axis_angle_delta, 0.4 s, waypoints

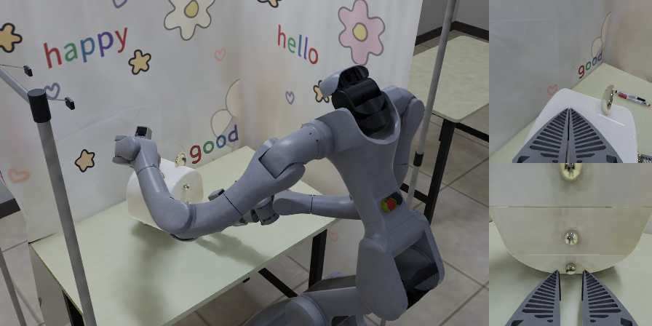R 482 187 44, 80 28 -53, 34 -94 1, 41. L 620 242 250, 52 -55 -65, -73 -69 0, 0. Camera -794 1015 1332, 63 -53 -56, -64 -77 0

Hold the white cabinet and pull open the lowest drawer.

right position: 1.3 0.4 0.3; rotation: 0.64 0.58 -0.50 0.2; gripper: 0.5
left position: -0.1 0.1 -0.2; rotation: 0.34 0.78 0.52 0.2
